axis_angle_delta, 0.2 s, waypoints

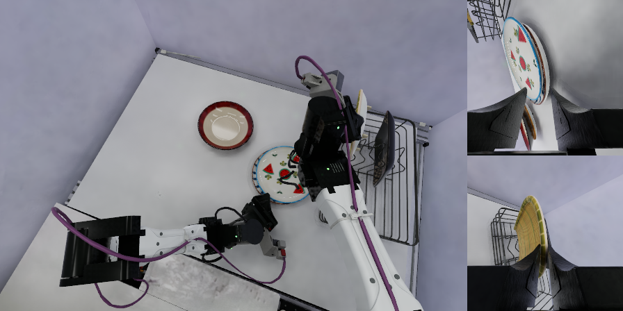R 503 -208 286, 87 -44 -20, -15 -64 76, 11. L 285 -77 42, 65 -56 -51, -53 16 -84, 39. Camera 159 -21 748, 32 12 -94, 33 -94 -1

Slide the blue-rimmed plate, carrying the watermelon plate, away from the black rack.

right position: -0.4 -0.1 -2.2; rotation: 0.80 -0.55 -0.23 1.9; gripper: 0.0
left position: 0.5 -0.5 -0.1; rotation: -0.98 -0.11 0.15 0.8; gripper: 4.0
